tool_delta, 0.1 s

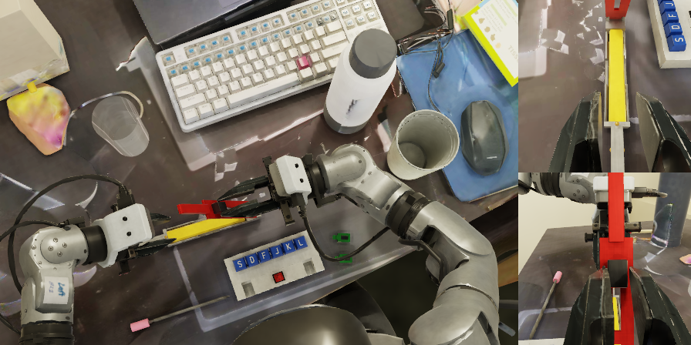R -43 858 132, -95 -2 -30, -30 1 95, 14. L -133 918 105, 76 61 24, 31 -1 -95, 25. Camera 984, 0 98 20, 100 0 0

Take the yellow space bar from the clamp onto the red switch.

R506502498500503500486 L500501513499499501499
